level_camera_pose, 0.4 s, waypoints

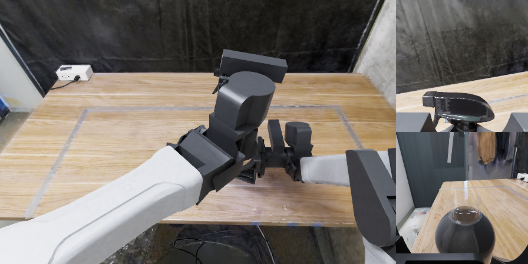R 86 560 389, -99 7 8, 8 3 100, 56. L 75 317 397, 14 9 99, 98 12 -15, 29. Camera 635, -1 73 69, 100 1 0
R521640347401507508508503600056 L519579349514509599598512485029

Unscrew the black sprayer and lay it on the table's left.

R521640347401507508508503600015 L504587349516532593597510480000
